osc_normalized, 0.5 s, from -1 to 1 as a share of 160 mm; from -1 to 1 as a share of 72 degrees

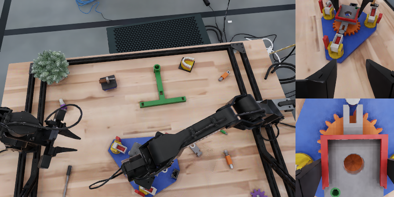R -121 -2 63, 9 13 -99, 86 -51 2, 74. L -56 238 162, -20 -78 -59, -97 24 1, 33. Camera -247 8 884, 41 -3 -91, -10 -99 -2

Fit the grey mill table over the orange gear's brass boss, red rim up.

[0.021, 0.038, -0.018, 0.000, 0.000, 0.003, -0.58, 0.000, 0.000, 0.000, 0.000, 0.000, 0.000, 0.18]
